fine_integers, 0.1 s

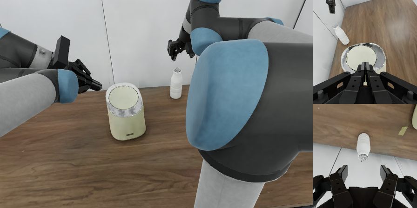R 627 -175 233, 40 8 -91, -20 98 0, 61. L 482 128 236, 15 -73 -67, -97 1 -23, 1. Camera -116 11 707, 72 -9 -69, -12 -99 1
62660,-17529,23305,-2711,27092,594,6103,48224,12839,23584,16989,-19029,9844,130

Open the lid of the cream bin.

63211,-17525,21704,-2700,27131,602,6100,48070,11612,22651,16988,-19027,9815,18
